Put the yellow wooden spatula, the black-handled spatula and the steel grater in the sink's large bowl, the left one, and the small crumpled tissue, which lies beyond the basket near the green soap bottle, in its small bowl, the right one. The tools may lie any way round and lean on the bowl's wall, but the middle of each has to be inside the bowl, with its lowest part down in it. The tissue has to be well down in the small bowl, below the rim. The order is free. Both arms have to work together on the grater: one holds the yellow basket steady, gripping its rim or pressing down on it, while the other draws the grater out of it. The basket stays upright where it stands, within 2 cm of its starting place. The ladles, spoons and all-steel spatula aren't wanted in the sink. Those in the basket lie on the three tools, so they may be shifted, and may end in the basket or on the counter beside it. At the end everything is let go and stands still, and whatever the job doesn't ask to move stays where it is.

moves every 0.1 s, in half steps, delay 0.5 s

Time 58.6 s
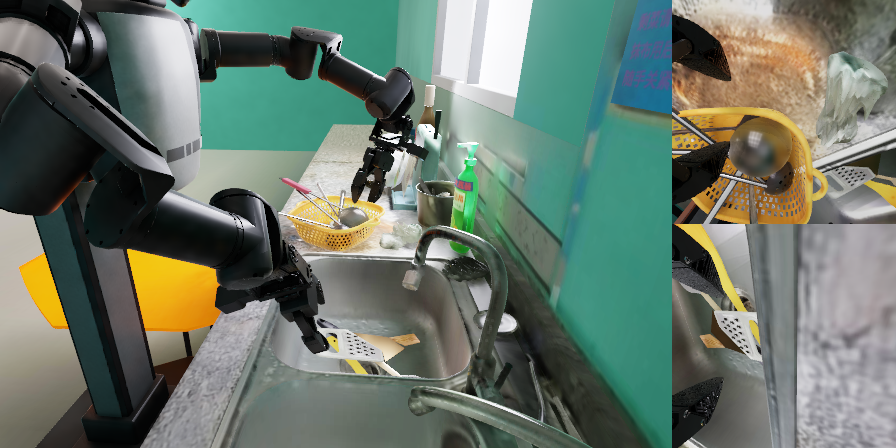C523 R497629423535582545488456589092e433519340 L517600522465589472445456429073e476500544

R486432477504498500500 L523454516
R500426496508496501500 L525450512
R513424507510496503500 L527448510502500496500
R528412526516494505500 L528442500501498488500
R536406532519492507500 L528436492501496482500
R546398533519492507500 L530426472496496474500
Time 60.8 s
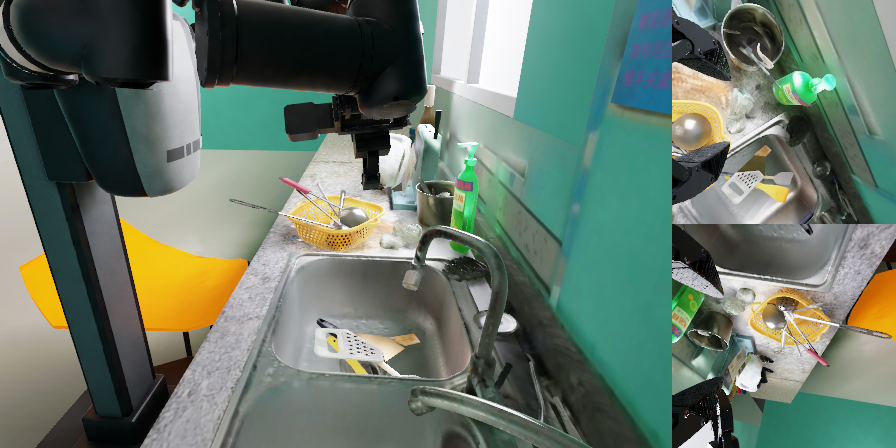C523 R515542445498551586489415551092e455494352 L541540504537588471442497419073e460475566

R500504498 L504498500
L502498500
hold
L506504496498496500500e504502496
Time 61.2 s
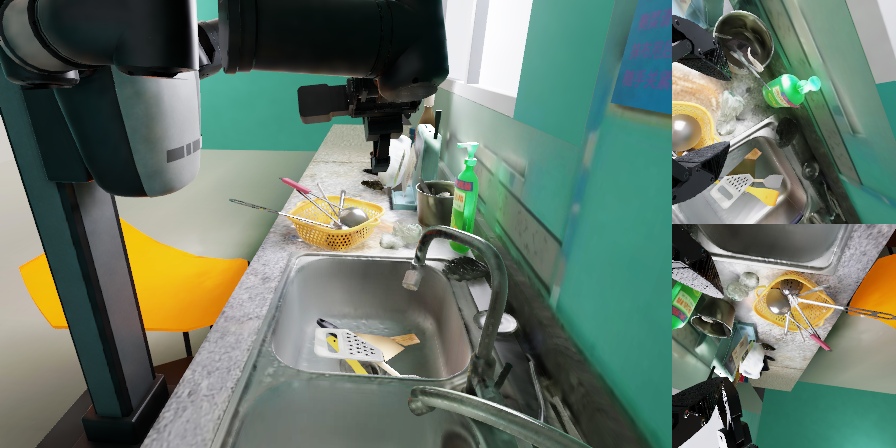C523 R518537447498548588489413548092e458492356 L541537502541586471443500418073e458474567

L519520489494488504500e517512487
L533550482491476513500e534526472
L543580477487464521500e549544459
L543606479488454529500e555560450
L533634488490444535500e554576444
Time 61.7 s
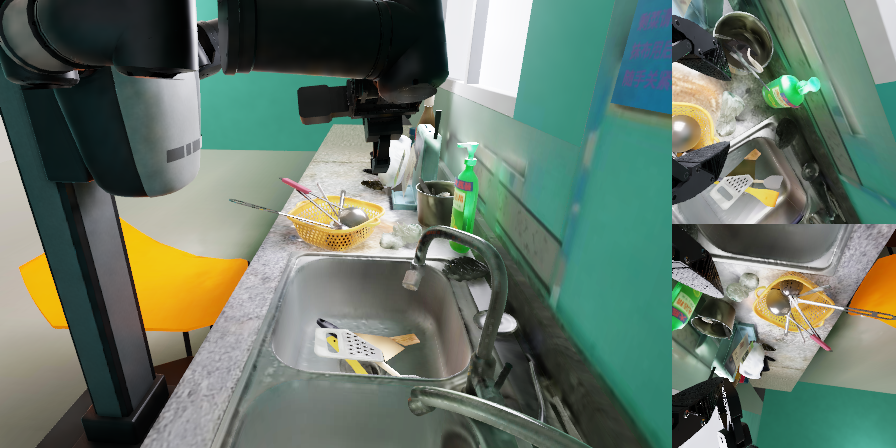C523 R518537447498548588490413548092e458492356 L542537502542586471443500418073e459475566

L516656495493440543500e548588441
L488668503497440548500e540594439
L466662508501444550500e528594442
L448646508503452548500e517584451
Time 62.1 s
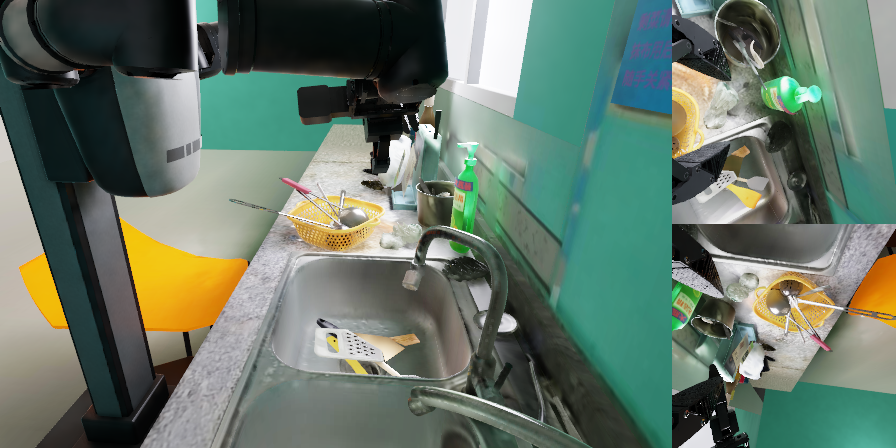C523 R518537447498548588490413548092e458492356 L549547498540588473461489408073e465481561

L448614506503464540500e509568461
L460572503502478524500e502544476
L484530501501490510500e499518492
L494508498
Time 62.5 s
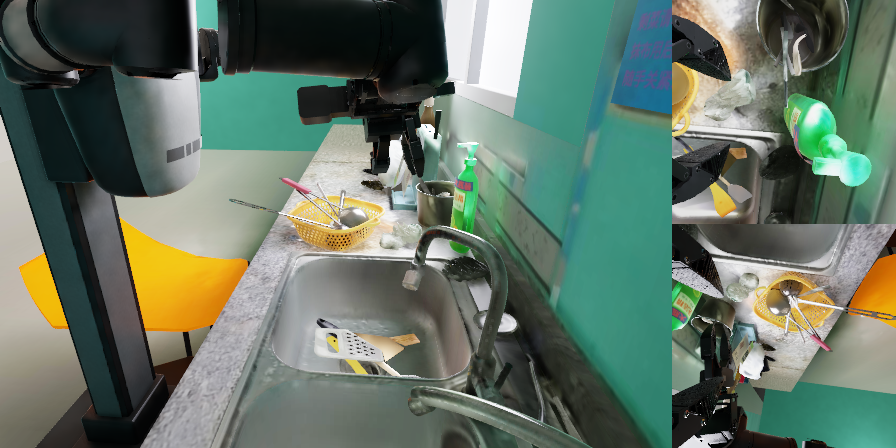C523 R518537447498548588490413548092e458492356 L551576498522596483507481402073e474496550

hold
hold
hold
L500526496e503510486
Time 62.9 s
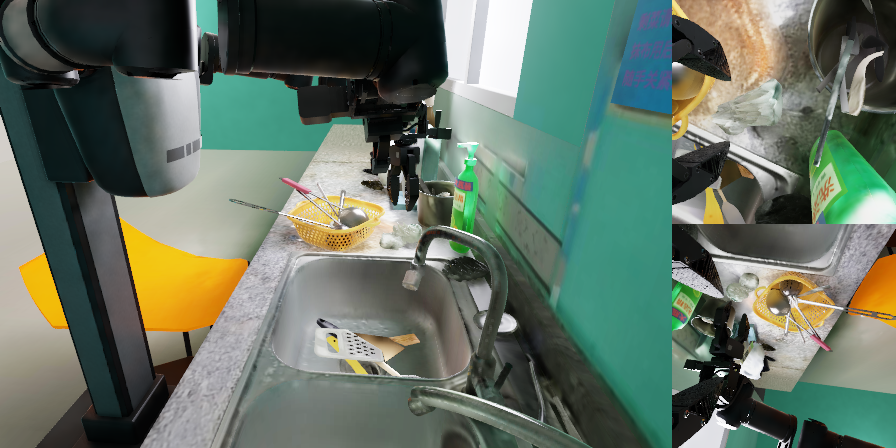C523 R518537447498548588490413548092e458492356 L543595499503599488532488406073e476508543

L501578488e509528457
L495620488e511546433
L488608495e506542439
L490554503e502522470
L498514504
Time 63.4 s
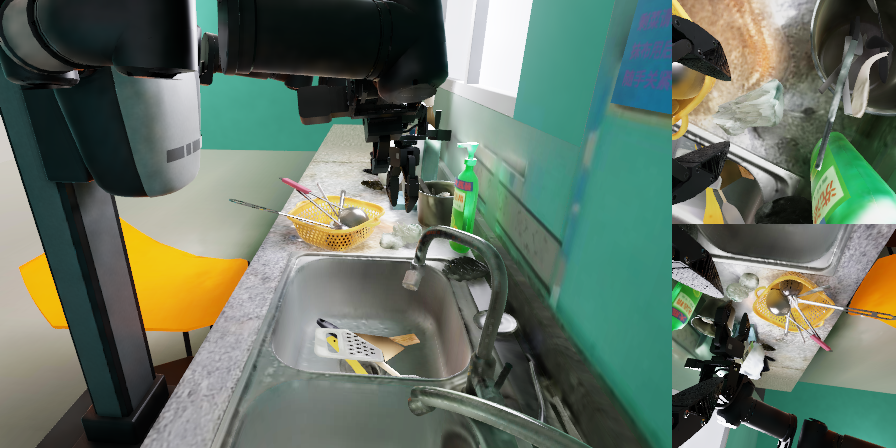C523 R518537447498548588490413548092e458492356 L543595499502599488533488406073e476509542

L500502504
hold
hold
hold
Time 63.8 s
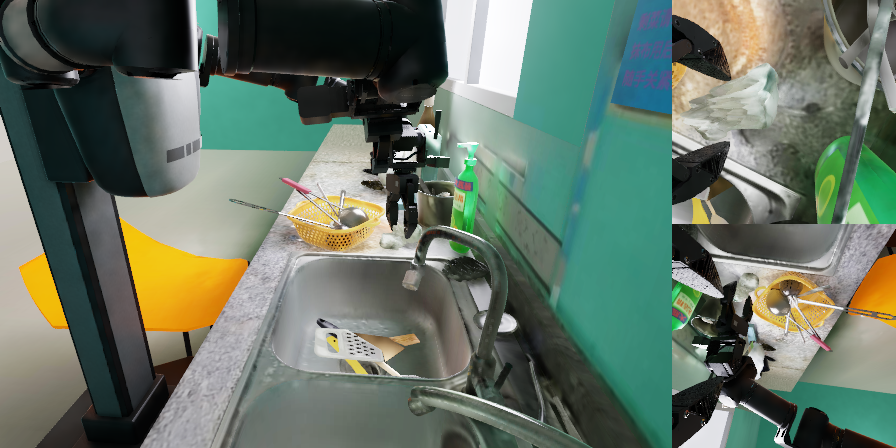C523 R518537447498548588490413548092e458492356 L543613496502599487532487406073e477515533

L498502502500502500472
L498502502500502500472
L500500502500500500477
L500500500500500500491
hold
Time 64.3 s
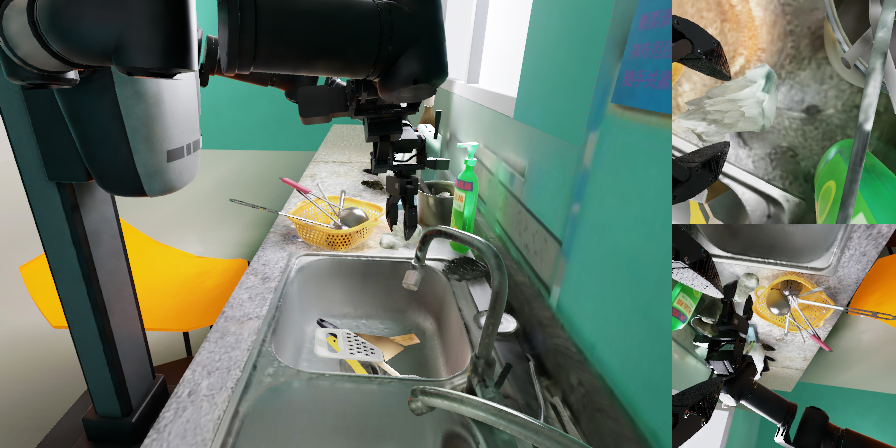C523 R518537447498548588490413548092e458492356 L543614497502599488533488406073e478515532

hold
hold
L500500500500500500506
hold
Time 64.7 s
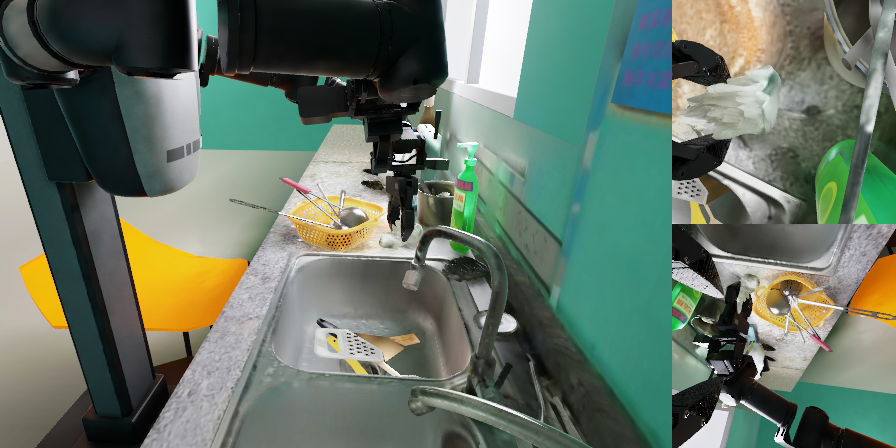C523 R518537447498548588490413548092e458492356 L543614497502599488532488406048e478515532

hold
hold
hold
hold
hold
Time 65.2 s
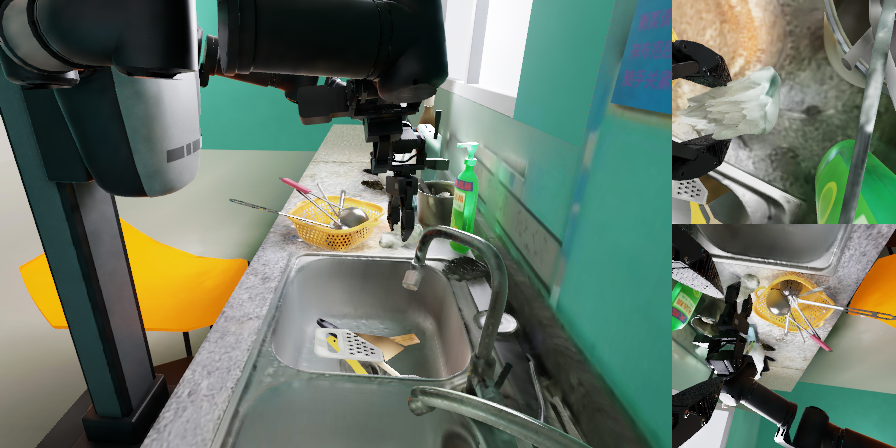C523 R518537447498548588490413548092e458492356 L543614497502599488532488406048e477515532

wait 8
L507478489502500496500
L517454481502500494500
L520432473499506490500
L520426475501508488500
L514414477501518488500
L510402473501526486500
L506404476501530484500e496468530
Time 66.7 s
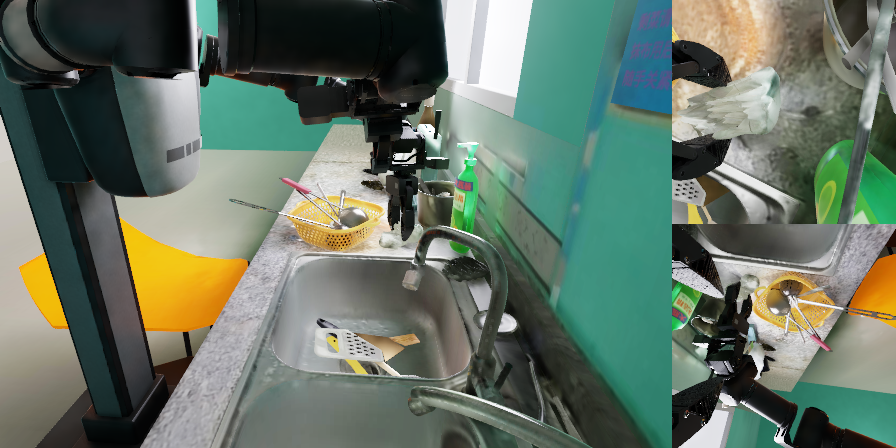C523 R518537447498548588490413548092e458492356 L543612496503599489532489406048e477514534

L496414474499536484500e494474526
L484436473495538488500
L478452475493538490500
L477462480493538492500
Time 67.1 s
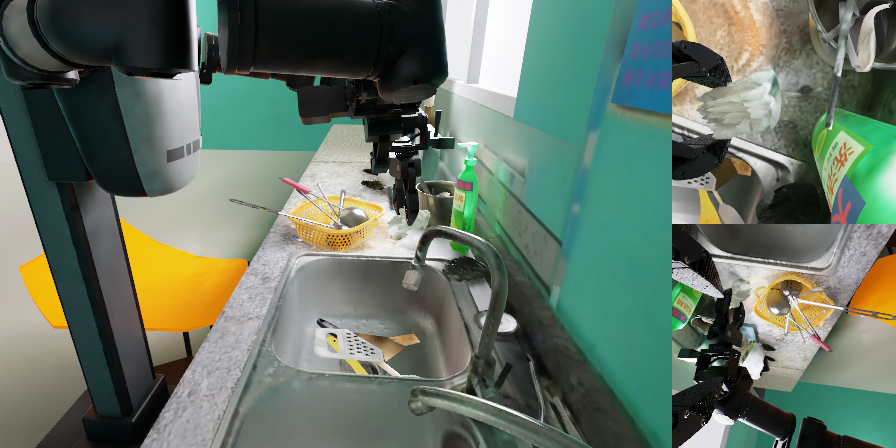C523 R518537447498548588490413548092e458492356 L546598492509599490522488403048e477508539

L477466482493538492500
L477464480493538490500
L475464480495538490500
L474464478495538492500
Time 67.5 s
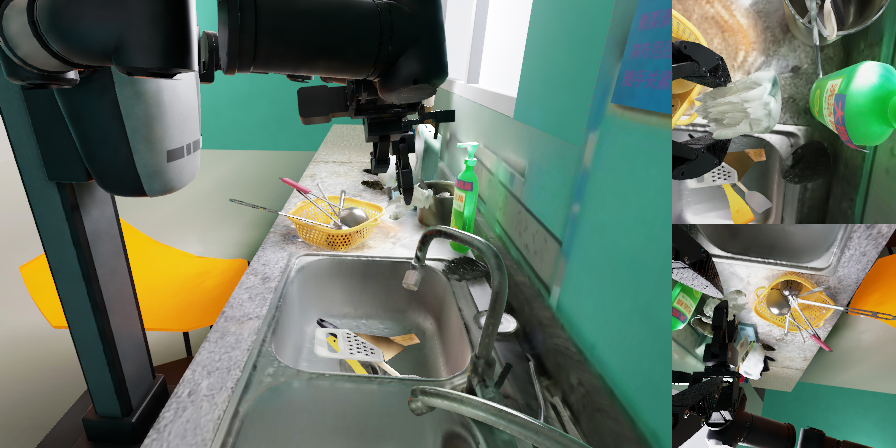C523 R518537447498548588490413548092e458492356 L543584487515598486496487401048e477502543

L474464478493538492500
L474464478493538490500
L472464478493538490500
L472464476493538492500
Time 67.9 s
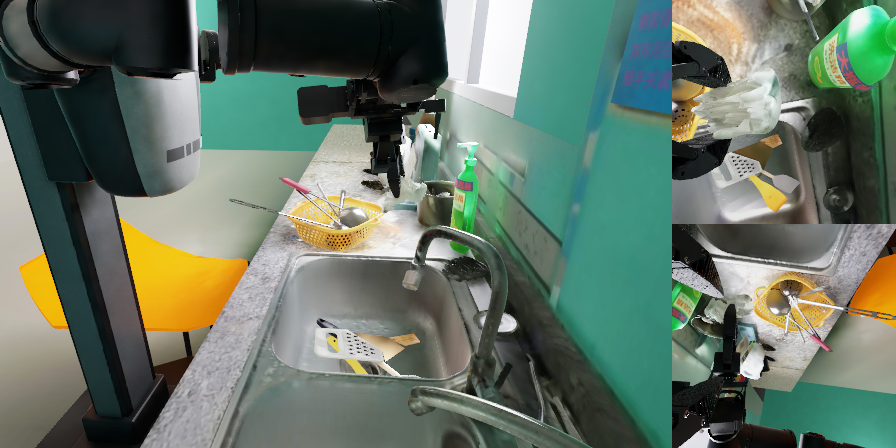C523 R518537447498548588490413548092e458492356 L538578483515597478468484407048e476499546

L472464478493538492500e495470510
L472466478493538492500e493464515
L473468484497538490500
L471470484495538492500
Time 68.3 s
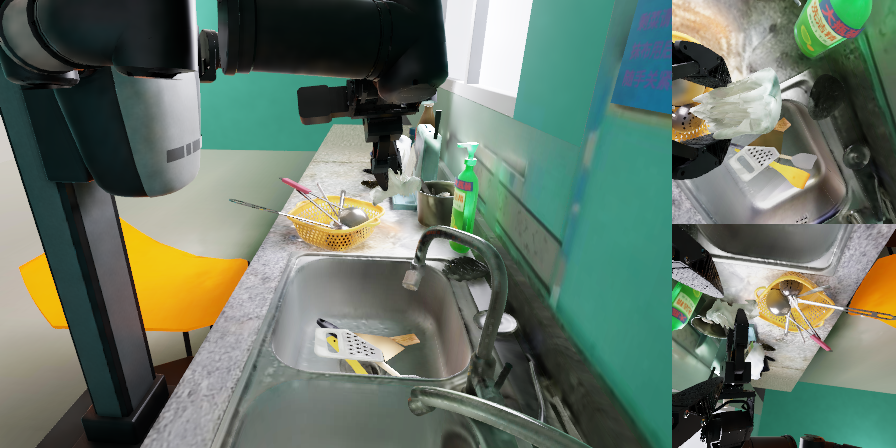C523 R518537447498548588490413548092e458492356 L532573479513595471443483420048e475497547

L471468480495540492500
L473466480495538490500e487460517
L470466478493538490500e487456517
L471472490497538492500
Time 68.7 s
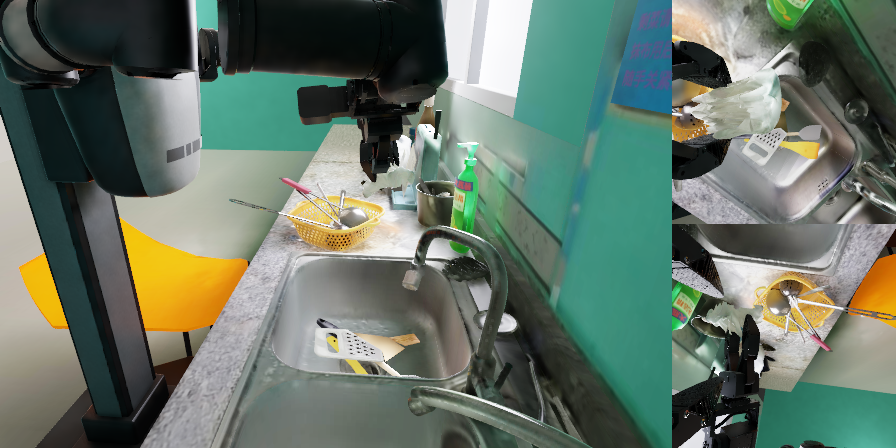C523 R518537447498548588490413548092e458492356 L526567475508593464423483439047e474492549

L469474488497538492500
L481484491498522494500
L494494500500506498500
hold
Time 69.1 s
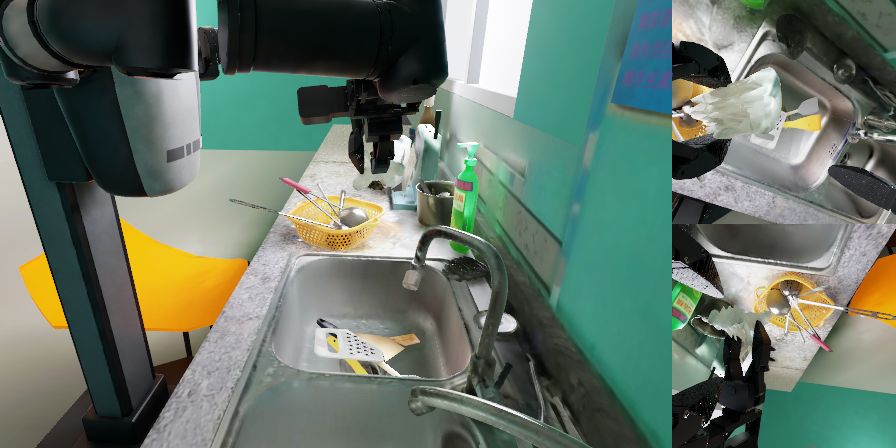C523 R518537447498548588490413548092e458492356 L520561470502591458408486464047e473488552

hold
hold
hold
hold
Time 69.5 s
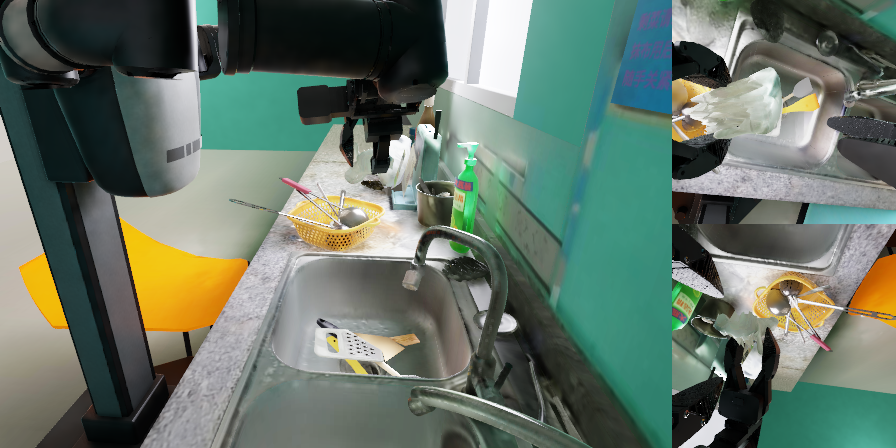C523 R518537447498548588490413548092e458492356 L515557468497590457402489483047e471484554

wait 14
R507534540e513520521
R512592613e534560556
R498606640e537576568
R484560585500494502500e521546543
R498510522
R504496502
hold
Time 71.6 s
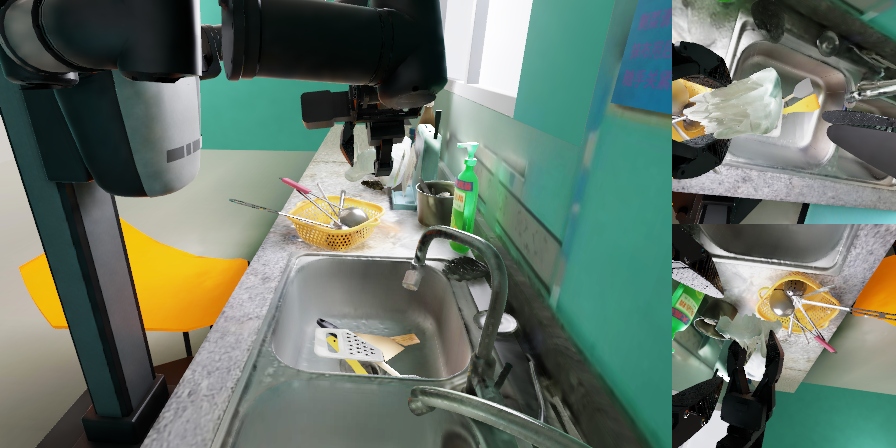C523 R521542452500548588490413548092e459494358 L516557468497590457402489483047e471483554

hold
R500498500500500500460
R500500500500500500460
R500500500500500500460
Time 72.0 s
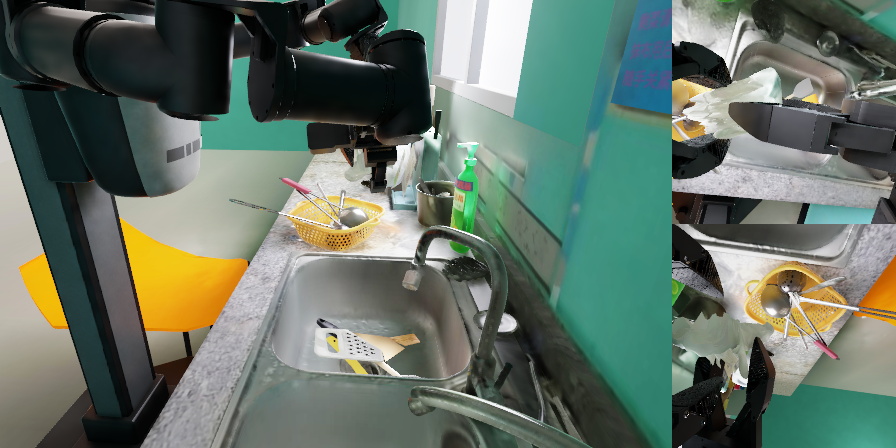C523 R519553466498549587489413548092e463503366 L516557468497590457402489483047e471483554

R500500500500500500460
R500502500500500500460 L500498496
R500508498498500500460 L500496496
R500512496496500500460 L500496496
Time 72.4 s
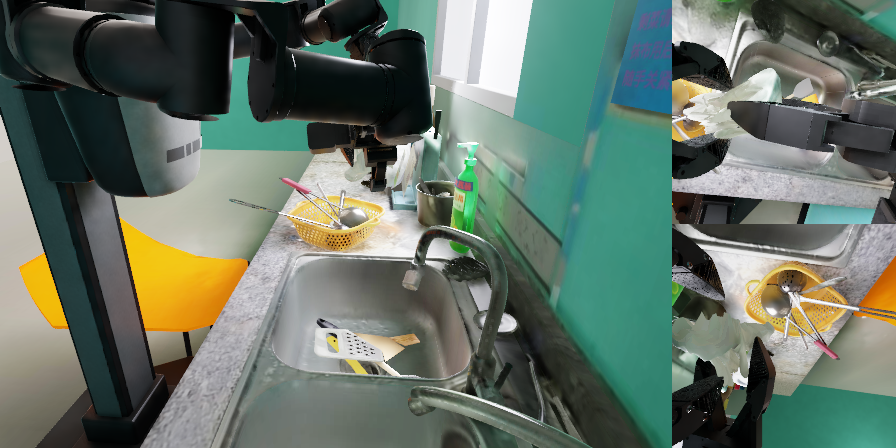C523 R520552467498548587489413548078e463503366 L516557468497590457402489483047e471484554

R500512496498500500460 L500496496
R500512496498500500460 L500496496
R500512496 L500498496
R500512496 L500498496
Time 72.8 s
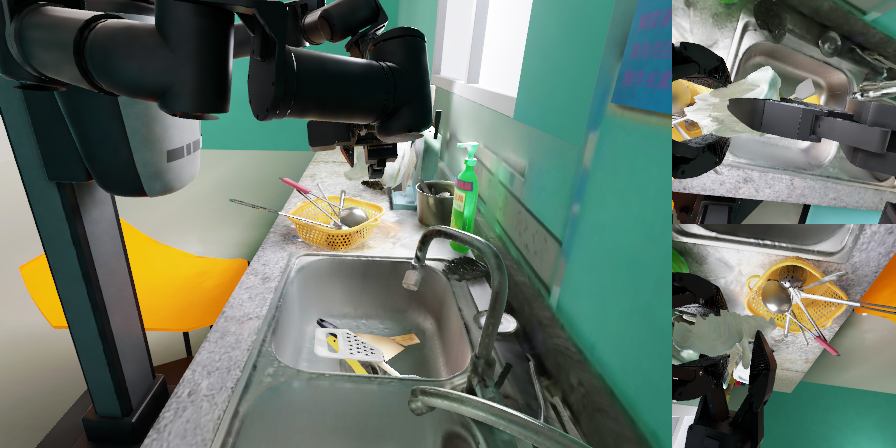C523 R520551467498547588489412547041e463502366 L516557469498591458402489482047e471484554

R500512496 L500498496
R498512496
R498514496
R498514496
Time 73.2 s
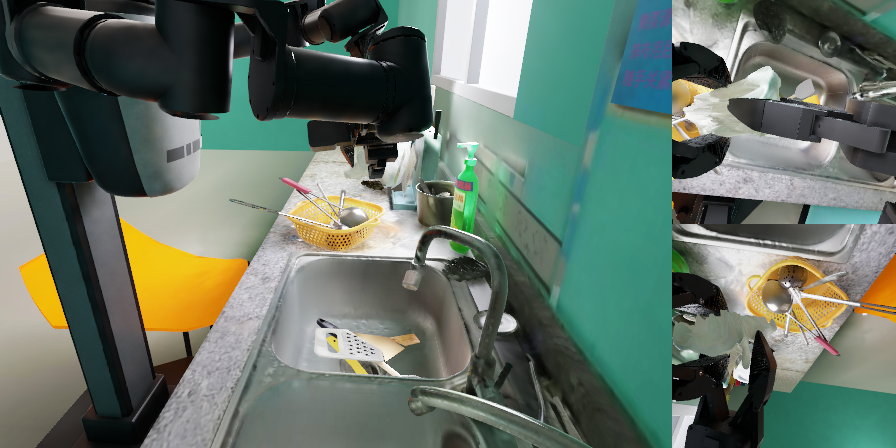C523 R520551467498547588489412546041e463502366 L516557469498591458402489482047e471484554

R498514496
R498514498
R498514498 L498500498500500500531
R498514496 L498500498500500500531
R498510498 L498504502500500500525
L501510510502500500510
L503508512
L501508508
L500504504
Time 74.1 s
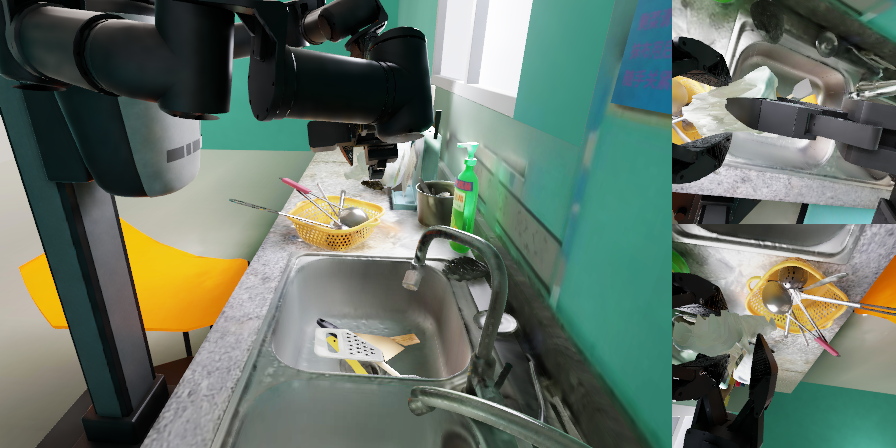C523 R520552467498548588489413547041e463502366 L516556467498590456402489483060e471483554

L500502504
hold
hold
L501474508
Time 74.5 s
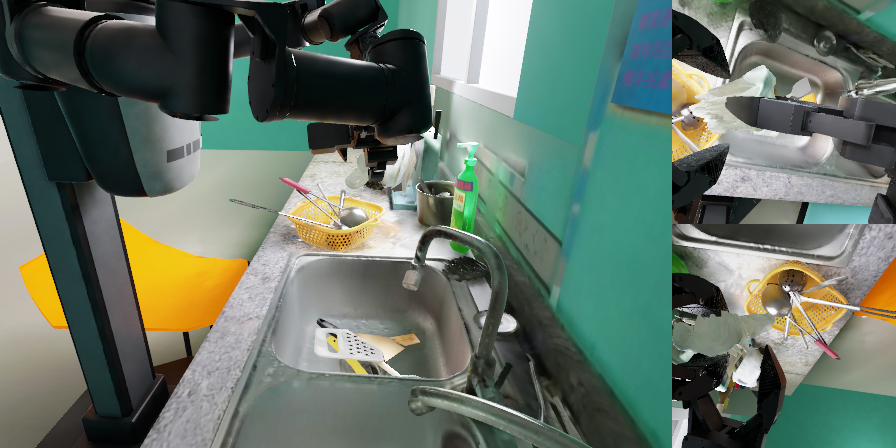C523 R520552467498548588489413548041e463503366 L516556468497590456402489484077e471484554

L501446518
L507428522
L507426522
L507426522
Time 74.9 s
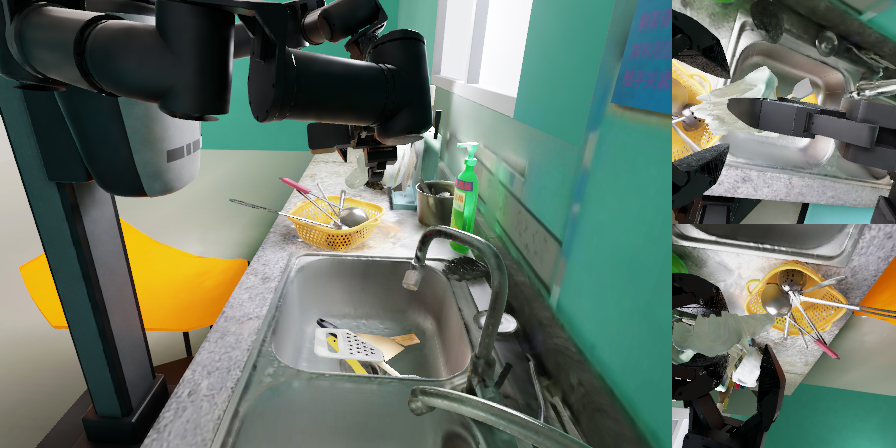C523 R520552467498548588489413548041e463503366 L516556468498590457402489483077e470483555

L507426522
L509454513e488466501
L506482506e494480498
hold
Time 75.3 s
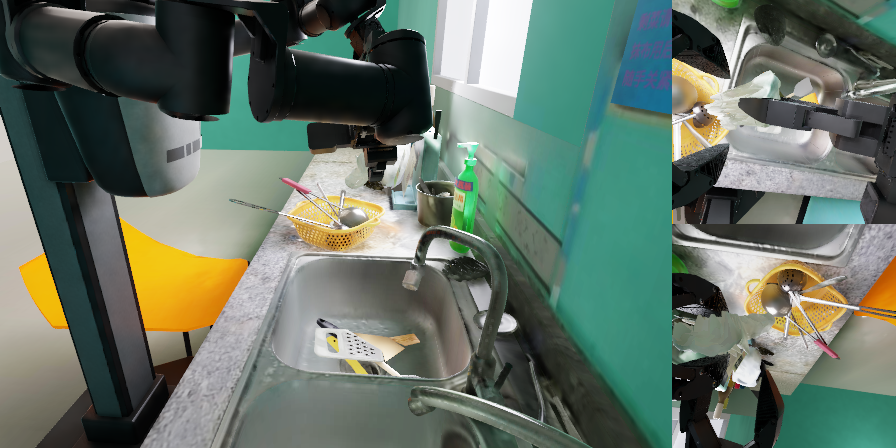C523 R520552467498548588489413548041e463503366 L515547472496590457402488483077e469479556

hold
hold
hold
hold
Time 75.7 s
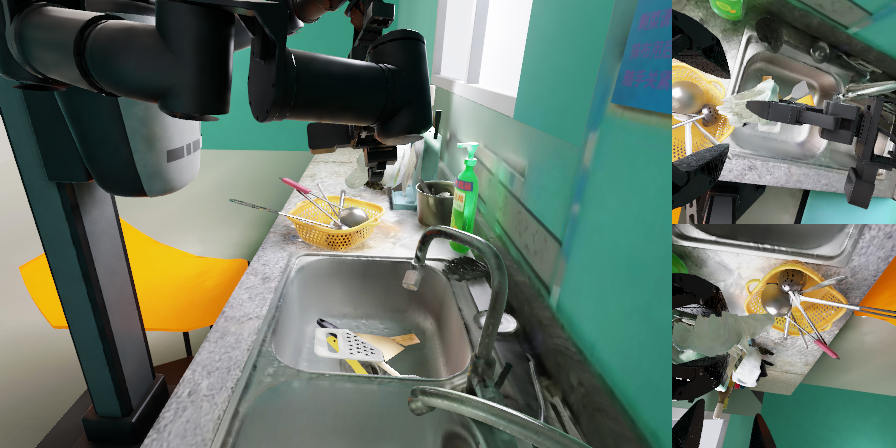C523 R520552467498548588489413548041e463503366 L516537475497590456402489484077e466473557

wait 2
R503504486496502500490e498498494
R509518449490506501490e488492477
R513532399482512503490e475484454
R512544347472518504490e459478433
R503548309466524506490e442472418
R487550284465528510490e426470411
R464548270465530512490e412472412
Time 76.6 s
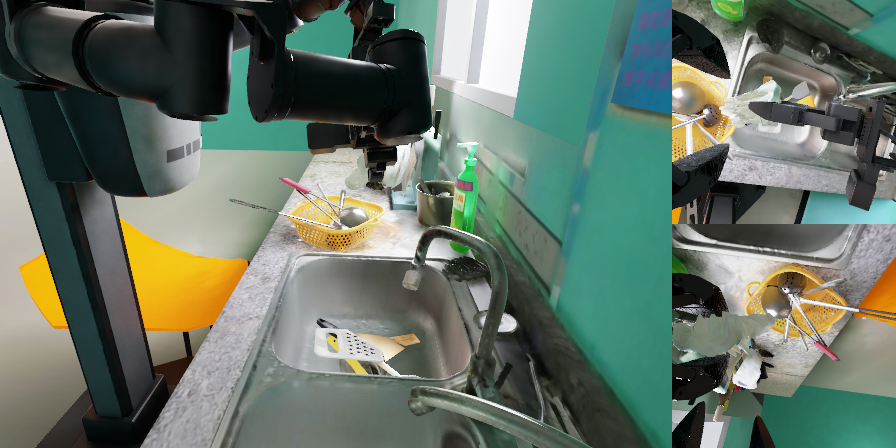C523 R520553464498550587490414549040e462502364 L516536475498590457402489483077e466472557

R440544268467530516490e398476415
R417538279471530518490e390482423
R402534302475530520490e385488436
R390530333481528519490e388494448
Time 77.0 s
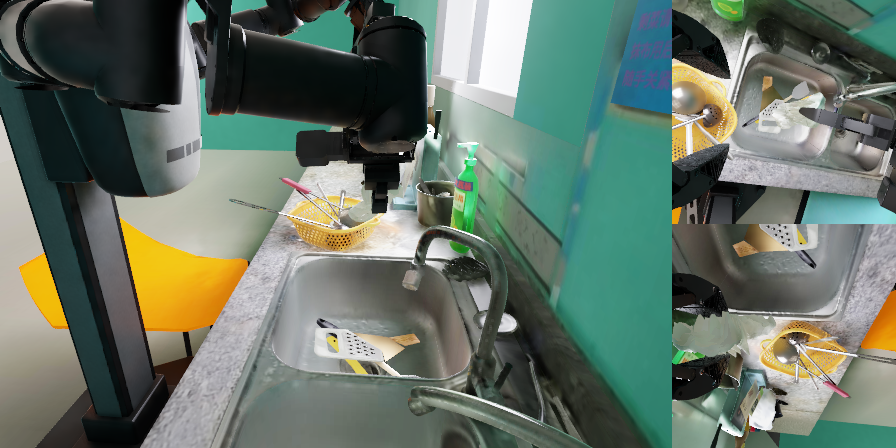C523 R521563432507566574502425567040e453498351 L516536475498590457402489483077e466472557

R393526371487524517490e397498461
R403520404491520515490e412502474
R425514435495514510490e435504484
R455508465498508506490e461504493
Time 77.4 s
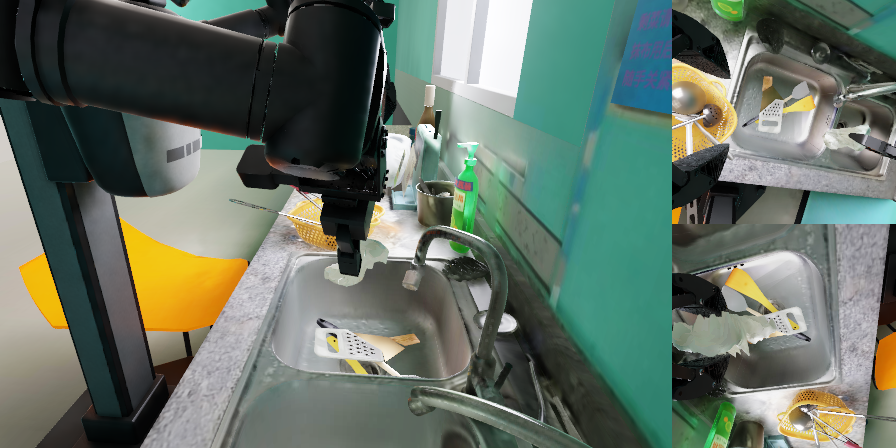C523 R508573386512583555526444579040e433494335 L516536475498590457402489483077e466472557

R483502489e486502497
hold
hold
hold
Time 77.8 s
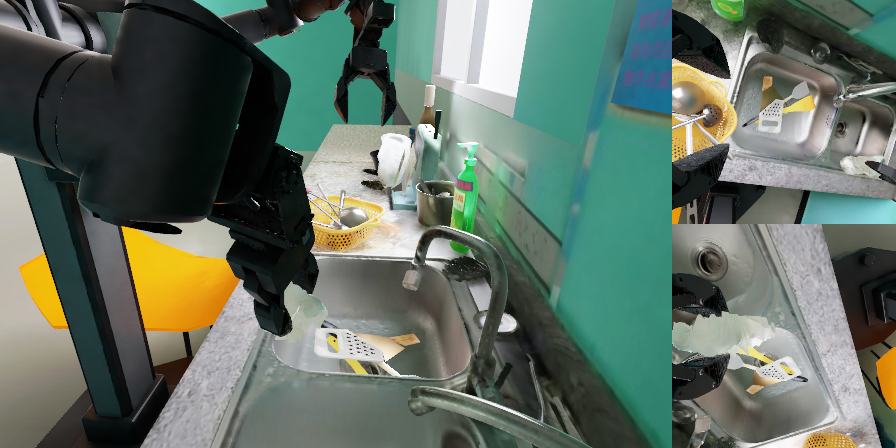C523 R487578361509589545545456578040e414494327 L516536475498590457402489483077e466472557

hold
R508510497502504500490e506502502
R524542494502516504490e518506503
R543590481503534508490e535516508
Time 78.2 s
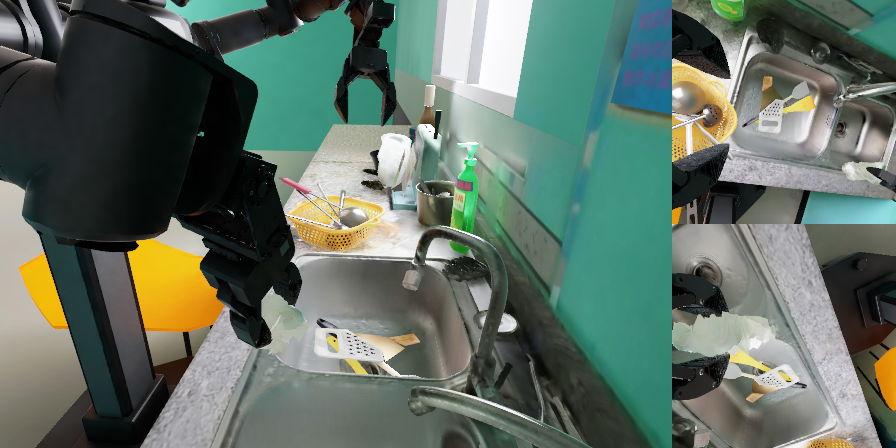C523 R483579358509589544547457577040e410494326 L516536475498590457402489483077e466472557

R548634467501544508490e547528513
R542668439492548507490e551538517
R528684418486546503490e552548521
R514680407480538497490e546556523
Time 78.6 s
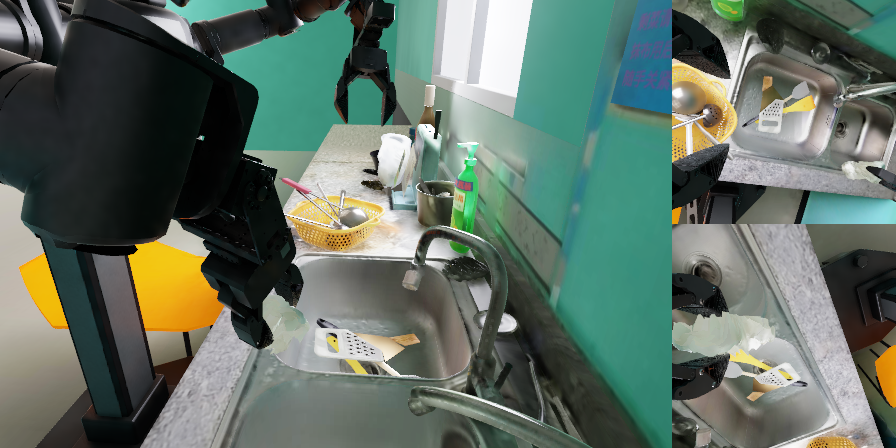C523 R485581358510589545550456575040e411495327 L516536475498590457402489483077e466472557

R496658406476528496490e534556522
R487620425480518495490e523548520
R487574453486510497490e515532513
R491534481494504500490e507514508
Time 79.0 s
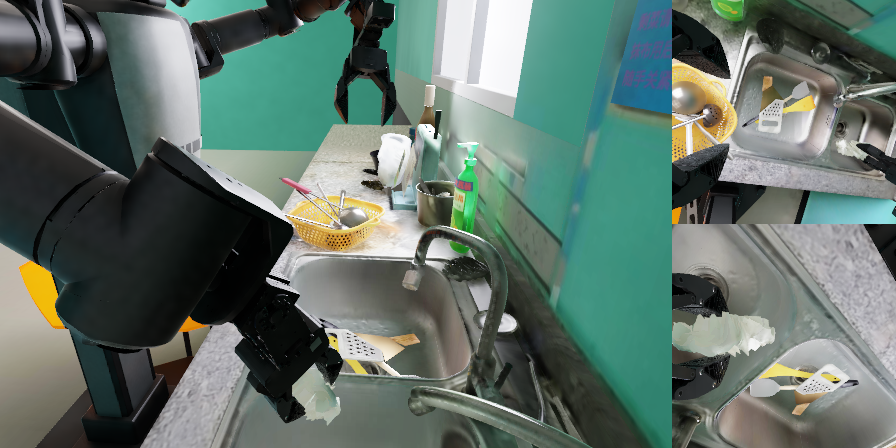C523 R497607349523589538571458556040e419501329 L516536475498590457402489483077e466472557

R498508498
hold
R504500500
hold
